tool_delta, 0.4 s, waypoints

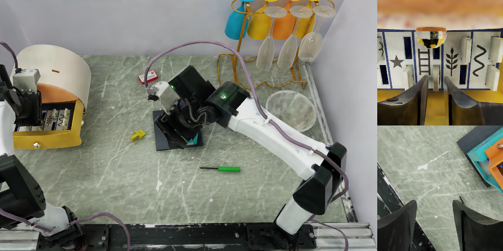R -13 720 400, -55 82 17, 46 12 88, 45. L -431 792 489, -3 85 53, 100 0 5, 19. Camera 960, 3 85 52, 100 -3 0

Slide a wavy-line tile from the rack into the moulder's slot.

R500500500500500501499 L516513473500500501501
